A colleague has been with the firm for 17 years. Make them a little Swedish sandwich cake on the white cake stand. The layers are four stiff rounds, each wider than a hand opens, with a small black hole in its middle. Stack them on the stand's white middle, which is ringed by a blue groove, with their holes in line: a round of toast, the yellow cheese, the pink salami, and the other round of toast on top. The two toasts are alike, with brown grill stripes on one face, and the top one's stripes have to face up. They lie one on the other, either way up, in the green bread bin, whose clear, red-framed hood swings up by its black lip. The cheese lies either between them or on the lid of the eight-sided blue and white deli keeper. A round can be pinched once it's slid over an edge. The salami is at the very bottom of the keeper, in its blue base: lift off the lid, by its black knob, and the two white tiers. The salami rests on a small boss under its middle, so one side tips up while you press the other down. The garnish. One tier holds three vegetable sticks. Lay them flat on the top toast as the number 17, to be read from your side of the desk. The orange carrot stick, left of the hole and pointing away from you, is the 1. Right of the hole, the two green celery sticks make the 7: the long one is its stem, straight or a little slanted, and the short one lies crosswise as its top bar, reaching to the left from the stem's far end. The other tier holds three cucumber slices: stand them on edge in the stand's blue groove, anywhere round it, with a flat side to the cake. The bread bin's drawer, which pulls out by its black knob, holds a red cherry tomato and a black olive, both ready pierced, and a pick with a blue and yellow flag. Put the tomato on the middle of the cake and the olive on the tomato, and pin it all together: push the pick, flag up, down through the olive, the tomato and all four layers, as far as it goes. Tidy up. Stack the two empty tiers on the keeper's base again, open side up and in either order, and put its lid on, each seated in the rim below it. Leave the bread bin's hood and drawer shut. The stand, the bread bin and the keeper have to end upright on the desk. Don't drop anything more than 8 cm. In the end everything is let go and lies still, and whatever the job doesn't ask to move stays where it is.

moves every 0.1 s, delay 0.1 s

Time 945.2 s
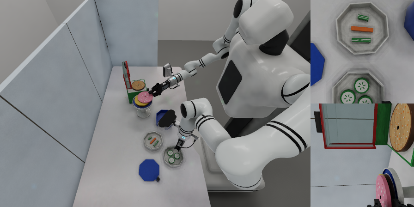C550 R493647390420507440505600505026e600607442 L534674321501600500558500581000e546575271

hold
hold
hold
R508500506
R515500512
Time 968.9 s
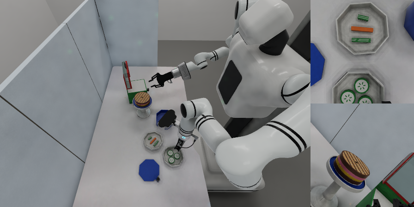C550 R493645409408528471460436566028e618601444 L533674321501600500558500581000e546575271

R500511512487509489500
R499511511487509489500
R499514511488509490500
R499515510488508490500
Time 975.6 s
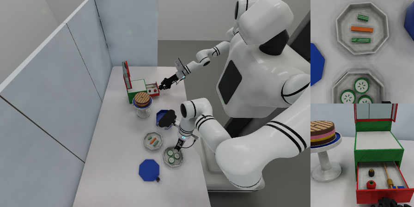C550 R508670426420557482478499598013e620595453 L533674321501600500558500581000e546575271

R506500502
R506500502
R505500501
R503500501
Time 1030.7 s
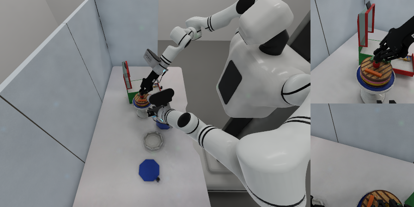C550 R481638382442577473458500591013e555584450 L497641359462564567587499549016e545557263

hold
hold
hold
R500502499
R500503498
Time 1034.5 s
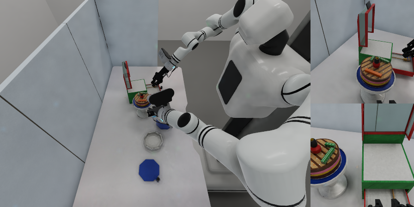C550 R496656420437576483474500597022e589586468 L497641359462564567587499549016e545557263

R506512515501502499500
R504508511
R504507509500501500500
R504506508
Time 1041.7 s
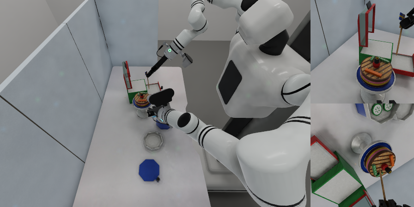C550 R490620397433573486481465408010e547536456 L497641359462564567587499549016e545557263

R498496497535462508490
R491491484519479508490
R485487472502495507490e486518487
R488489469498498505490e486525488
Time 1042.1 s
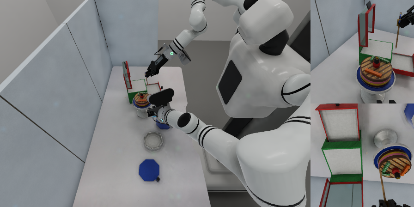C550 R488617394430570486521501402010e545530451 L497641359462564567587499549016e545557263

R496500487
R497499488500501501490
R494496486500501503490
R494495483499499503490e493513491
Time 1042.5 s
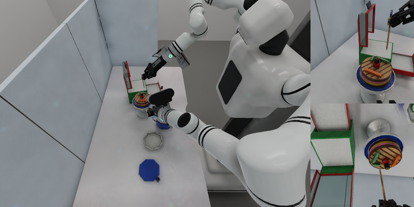C550 R485616388427567486520501402010e541537447 L497641359462564567587499549016e545557263

R496496488e496513497
R497502494499500501490
R498505495
R499504496
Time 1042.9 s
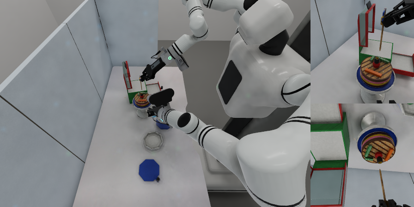C550 R483615383425565484521500402010e539540445 L497641359462564567587499549016e545557263

R500503498
R500505499
R500506500
R500506500
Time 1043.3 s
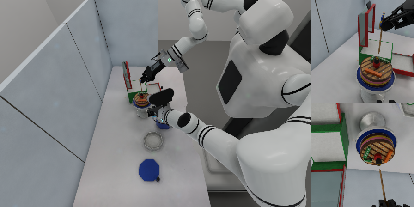C550 R483616383425564484521500402010e539543444 L497641359462564567587499549016e545557263

R500506499e500513501
R500504499e500513501
R500502500
hold
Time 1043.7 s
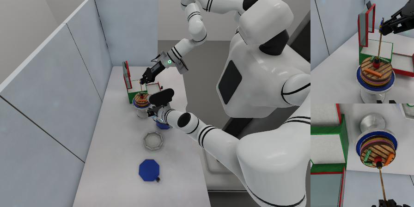C550 R483618383425565484521500402010e539546445 L497641359462564567587499549016e545557263

hold
hold
R500500499500500502490
R501500500
R503502500
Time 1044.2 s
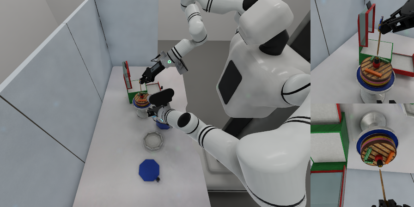C550 R483618383424563484521501402010e539547445 L497641359462564567587499549016e545557263

hold
R500501501499500501490
R500501500e501508503
R500503499
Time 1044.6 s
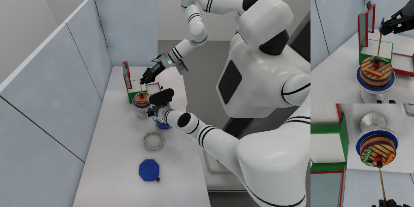C550 R483618383424563484521500402010e539548445 L497641359462564567587499549016e545557263

R498502498
R498502499
R499502499
R500504500
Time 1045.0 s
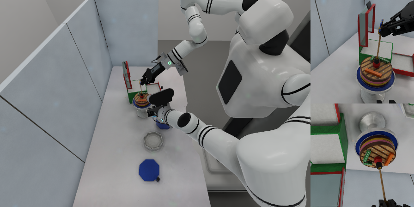C550 R483619382424563484521500402010e539549445 L497641359462564567587499549016e545557263

R500505501
R500506500
R499505500
R500505500
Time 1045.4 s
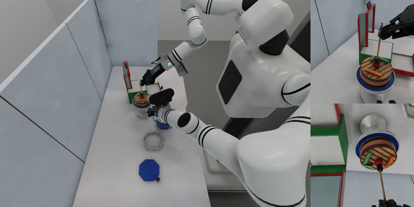C550 R483621382424563484521500402010e539551445 L497641359462564567587499549016e545557263

R500506500e502512502
R500506500e502513502
R500506501
R499505501
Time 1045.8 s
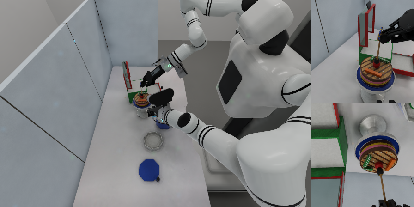C550 R483623382424563484521500402010e539554445 L497641359462564567587499549016e545557263

R500506500
R500506500
R500506500
R500506500
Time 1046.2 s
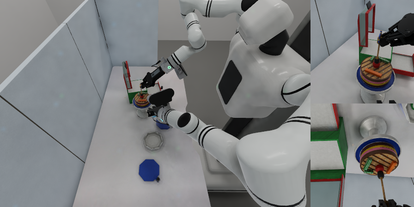C550 R483625382424563484521500402010e540556445 L497641359462564567587499549016e545557263

R501506500e503513502
R500506500e504513502
R499506501
R499505500
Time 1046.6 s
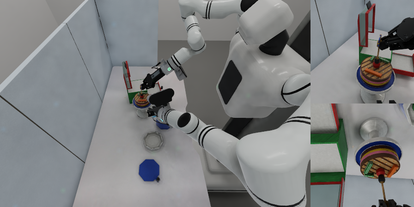C550 R483628382424563484521500402010e540559446 L497641359462564567587499549016e545557263

R500505500
R500506500
R500506500
R500504500
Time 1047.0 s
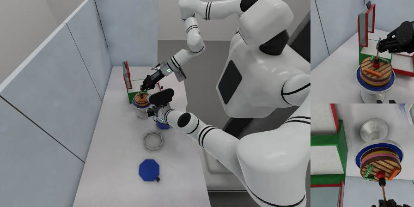C550 R482630383424563484521500402010e541561446 L497641359462564567587499549016e545557263

Re503509502
Re503508502
hold
hold
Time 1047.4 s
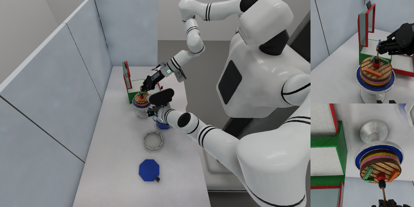C550 R483631382424563484521500402010e542563446 L497641359462564567587499549016e545557263

hold
hold
hold
hold
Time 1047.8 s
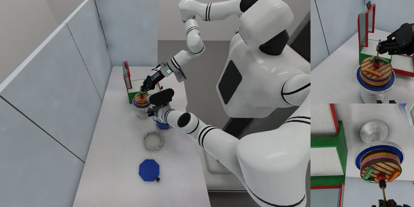C550 R483631383424563484521500402010e542563446 L497641359462564567587499549016e545557263

hold
R500500499
R501501499
R501501498
R501502498
R500503499
R500503499
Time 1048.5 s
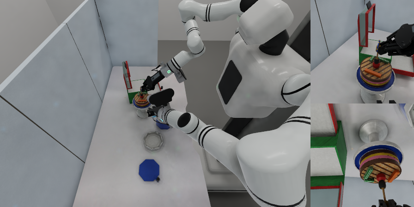C550 R482631382424563484521500402010e542564446 L497641359462564567587499549016e545557263

R501504500
R502505500e504508502
R502506500e504509502
R501506500
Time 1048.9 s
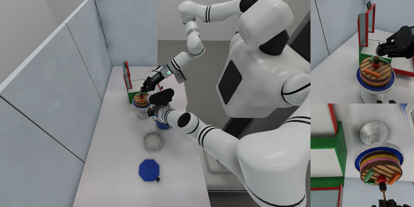C550 R483632382424563484521500402010e542565446 L497641359462564567587499549016e545557263

R501506500
R501506500
R501506500
R501506500
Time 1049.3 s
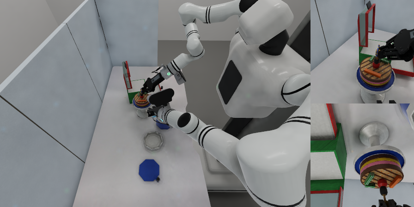C550 R483634382424563484521500402010e543567446 L497641359462564567587499549016e545557263

R501505500
R501503500e503505501
hold
hold
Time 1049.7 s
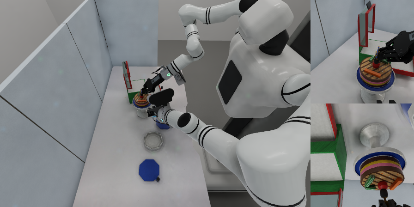C550 R483635382424563484521500402010e544569446 L497641359462564567587499549016e545557263

hold
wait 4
R501501500500500500514
R501501500500500500514
R501501500500500500512
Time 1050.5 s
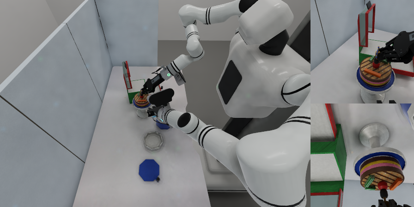C550 R483636382424563484521500402016e544569447 L497641359462564567587499549016e545557263

R499498500
R499498500
R499498500
hold
R512498503
R524496505
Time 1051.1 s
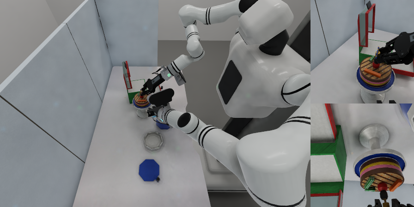C550 R484635382424562484521500402023e544569447 L497641359462564567587499549016e545557263

R519496509
R507494511501500499500
R490485522501500498500
R478477528501500497500
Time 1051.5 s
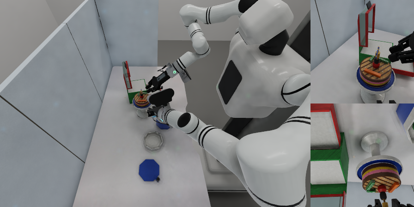C550 R489633386425564483521499402023e546567451 L497641359462564567587499549016e545557263

R467469536502501497500
R465469538502501497500
R464466540501501497500e516449520
R465467539501501497500
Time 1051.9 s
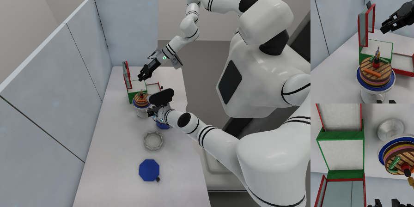C550 R478622399429568484522501402023e549548460 L497641359462564567587499549016e545557263

R465466537500501497500
R467467534500501497500
R469474524
R473482511499501499500
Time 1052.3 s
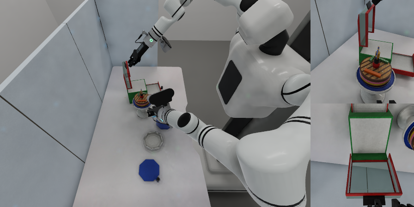C550 R464611413432572486522502402023e554533462 L497641359462564567587499549016e545557263

R478495501
R478500494499500499500
R488511493
R496517495
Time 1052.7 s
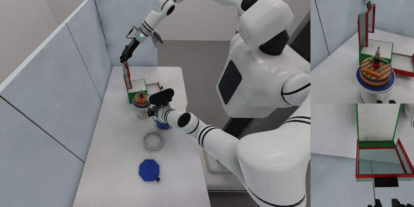C550 R454608415433573486522501402023e551532459 L497641359462564567587499549016e545557263

R504518499
R508515502500500501500
R519511504499500504500
R530509508499500506500
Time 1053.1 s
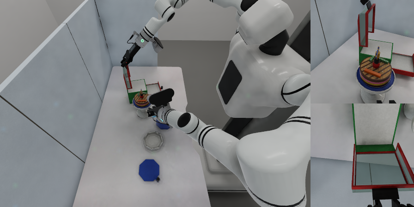C550 R456614414432571485521500402023e551536460 L497641359462564567587499549016e545557263

R534512511500499506500
R533515513500500506500
R528515512500501505500
R527520510500500505500
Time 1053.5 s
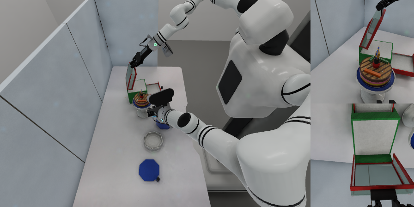C550 R469617416425564483522500402023e560543470 L497641359462564567587499549016e545557263

R527524508499500506500
R526525507499501504500
R523527506499501504500
R521528504498500506500
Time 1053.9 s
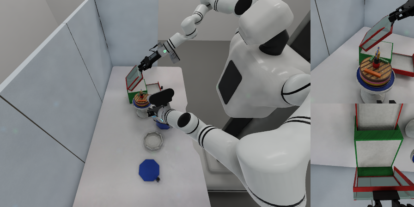C550 R478625419420557483522501402023e572557475 L497641359462564567587499549016e545557263

R521529504498500504500
R517530503498500505500
R512530502498500506500
R513532501498501504500e532536486
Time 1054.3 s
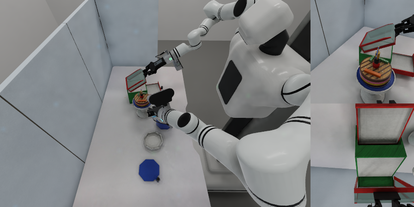C550 R484636421415549481522501403023e586573475 L497641359462564567587499549016e545557263

R508518499e517519491
R504514498500500502500
R501515499499500503500
R502517499499500502500
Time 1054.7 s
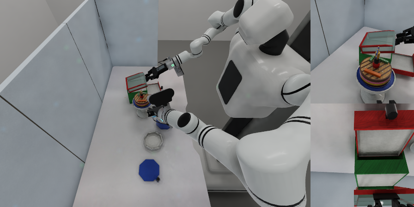C550 R486643421413545481521501402023e595583470 L497641359462564567587499549016e545557263

R503513498499500502500
R502510499
R502509499499500501500
R501507499
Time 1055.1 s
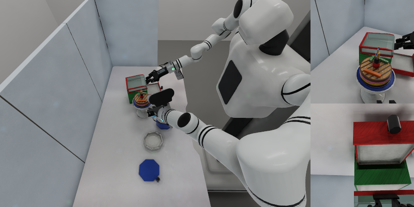C550 R487648421411542481521501402023e601590465 L497641359462564567587499549016e545557263

R501507499500500501500
R501507499
R501507499500500501500
R501505499
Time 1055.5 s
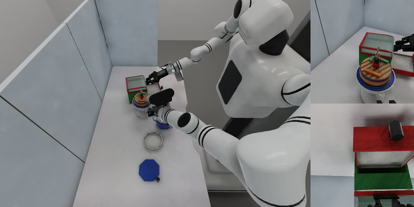C550 R487650421411541481521501402023e604593461 L497641359462564567587499549016e545557263

R501503499
R501502499
R501502499
R501502499
R501502499
R501502499
R501502499
R501502499
R501502499
R501502500
R501502500
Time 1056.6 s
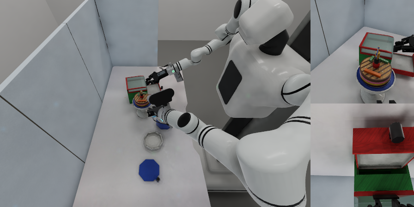C550 R487651421410540481521501402023e605595459 L497641359462564567587499549016e545557263

R501502500
R501502500
R514499503
R528497505
R534507509501500495500
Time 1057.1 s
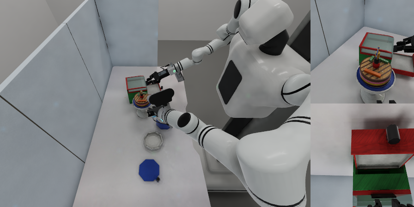C550 R491651421411540480522500402023e608594460 L497641359462564567587499549016e545557263

R531512511502501493500e512482514
R519508509502501495500
R518509508502500495500
R523513508502500494500
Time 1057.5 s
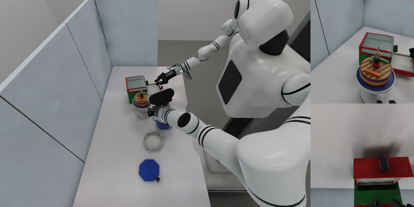C550 R502656424415548481522500402023e614589463 L497641359462564567587499549016e545557263

R528517510502501493500
R521517508502501495500
R514518505501500496500
R505518502
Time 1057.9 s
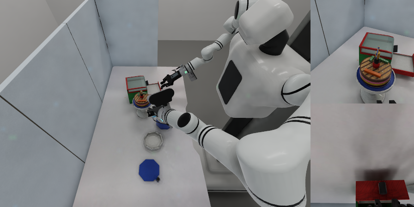C550 R513665426420558482522500402023e617587463 L497641359462564567587499549016e545557263

R498516501
R492509498
R488503496
R474497495
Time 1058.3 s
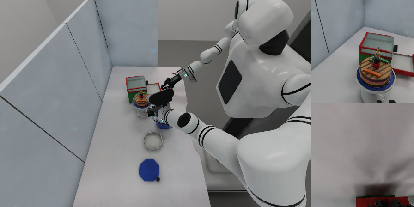C550 R513671426421558482522500402023e617590460 L497641359462564567587499549016e545557263

R464496494
R470494496
R472493497
R473497496
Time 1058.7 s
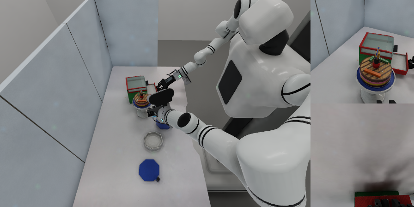C550 R503671424421558482522500402023e605591463 L497641359462564567587499549016e545557263

R470494495
R481494497
R485495497
R485497497
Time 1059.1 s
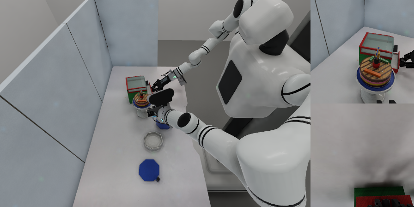C550 R495671423421558482522500402023e597592464 L497641359462564567587499549016e545557263

R484495497
R487495497
R489496497
R490496498
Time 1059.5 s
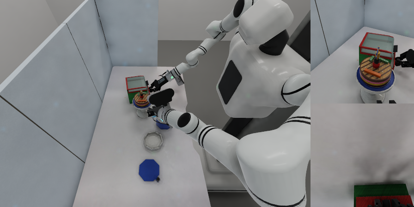C550 R491671422421558482522500402023e592592463 L497641359462564567587499549016e545557263

R491496498
R491496498
R491496498
R492496498
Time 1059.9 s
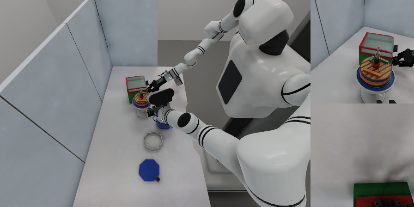C550 R488671421421558482522500402023e590592463 L497641359462564567587499549016e545557263

R494496499
R496496499
R497496499
R497496499
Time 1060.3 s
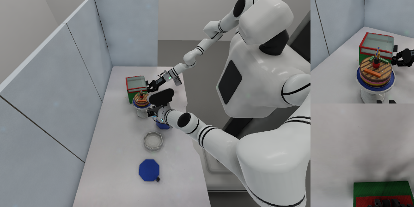C550 R487671421420558482522500402023e589592463 L497641359462564567587499549016e545557263

R497496499
R498497499
R498498500
R499499500
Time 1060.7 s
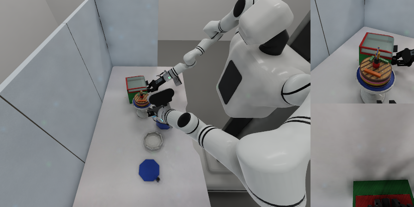C550 R487670421420558482522500402023e589591463 L497641359462564567587499549016e545557263

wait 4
R512493501501500500514
R525487502501499500514
R529491493501496498509
R524493484502493497500
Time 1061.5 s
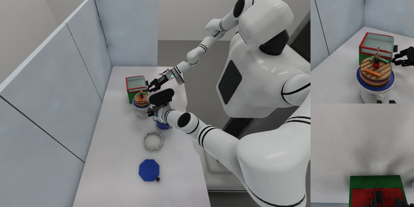C550 R492666419420557481524501403036e591589465 L497641359462564567587499549016e545557263

R519491473501491497500
R517491472501491497500
R517491471501490497500
R511494480501493498500
